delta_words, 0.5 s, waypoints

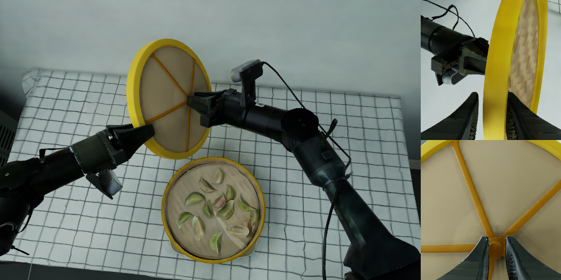R -34 491 291, -85 28 45, 53 52 67, 15. L -126 463 208, 82 20 54, -53 64 56, 21. Camera 773, -1 93 38, 100 1 0

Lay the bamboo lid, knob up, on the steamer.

R left 1 near 1 tipleft 1 close 15 L left 12 up 3 near 8 tipaway 0 open 29
